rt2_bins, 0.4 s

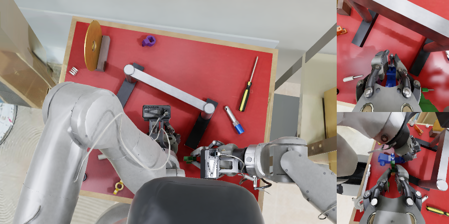R 257 -31 119, -7 86 -51, 99 10 4, 11. L 341 64 61, 67 10 -74, 14 -99 -1, 11. Camera 179 26 1255, 16 2 -99, 13 -99 0

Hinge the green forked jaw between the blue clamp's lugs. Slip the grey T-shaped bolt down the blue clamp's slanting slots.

0 129 129 129 129 128 127 255 123 128 123 126 130 126 255
